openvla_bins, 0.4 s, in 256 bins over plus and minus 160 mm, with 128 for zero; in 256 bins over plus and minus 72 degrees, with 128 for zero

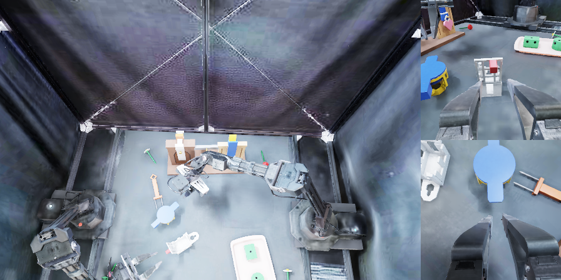R -112 225 1184, -46 74 49, -70 -64 31, 10. L -200 444 1085, 84 -44 32, 54 76 -37, 29. Camera 1267, 1 -44 -90

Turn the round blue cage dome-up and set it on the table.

119 141 134 128 128 128 190 128 128 128 128 128 128 122
